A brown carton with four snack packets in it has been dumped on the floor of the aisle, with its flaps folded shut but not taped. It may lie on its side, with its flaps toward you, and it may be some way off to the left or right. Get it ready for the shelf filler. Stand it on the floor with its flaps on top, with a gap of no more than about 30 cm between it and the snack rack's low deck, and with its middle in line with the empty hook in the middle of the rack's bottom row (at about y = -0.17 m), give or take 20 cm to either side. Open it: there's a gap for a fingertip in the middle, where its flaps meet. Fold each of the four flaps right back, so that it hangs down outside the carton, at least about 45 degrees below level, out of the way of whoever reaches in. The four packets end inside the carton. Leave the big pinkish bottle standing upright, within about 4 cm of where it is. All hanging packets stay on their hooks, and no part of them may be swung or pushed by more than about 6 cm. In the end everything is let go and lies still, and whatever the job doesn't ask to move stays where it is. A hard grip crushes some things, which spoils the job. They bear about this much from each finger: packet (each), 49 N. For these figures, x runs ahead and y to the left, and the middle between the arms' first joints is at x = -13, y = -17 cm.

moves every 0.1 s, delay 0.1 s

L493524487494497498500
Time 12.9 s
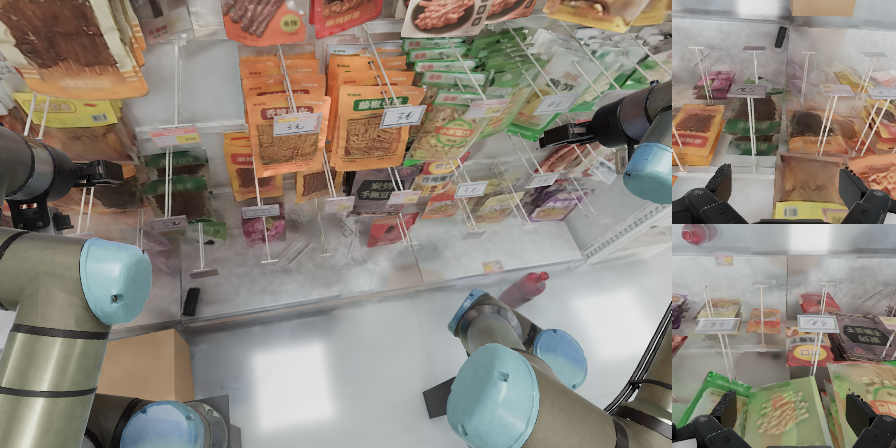C559 R627643385490588547402499481088 L412640344489587549402500478087

L479575454482491494500
L472618419471485489500
L481585437479489491500
L492555454486492492500
L498519483495497497500
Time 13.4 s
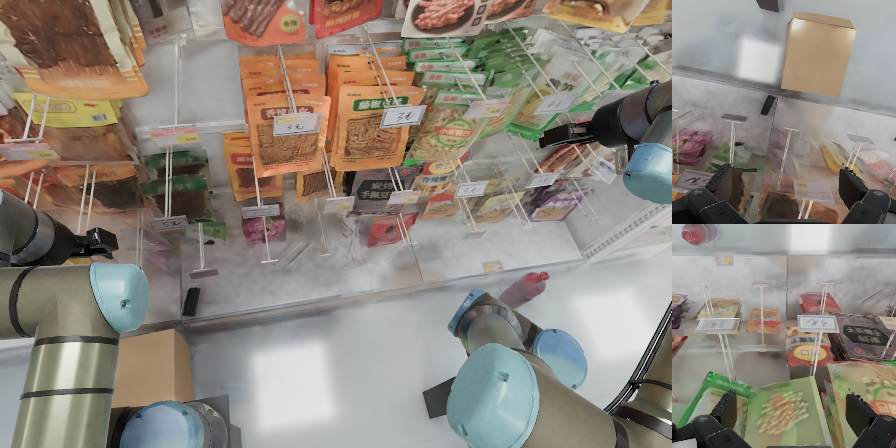C559 R627643385490588547402499481088 L405672322494597522407502465087

L498517486496497498500
hold
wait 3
L499502499499499499500
L498511495495496496500
L496524490489492490500
